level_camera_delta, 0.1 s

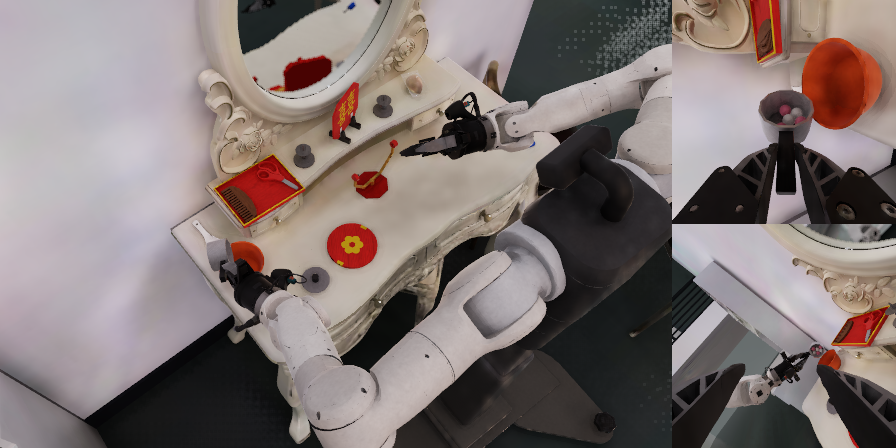R 164 946 759, -93 -9 -35, -28 80 53, 74. L -241 1093 555, -66 38 65, 18 92 -36, 16. Camera 1357, 0 85 52, 100 0 0

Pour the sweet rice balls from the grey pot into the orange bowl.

R500500500500500500501 L507505500498500511484
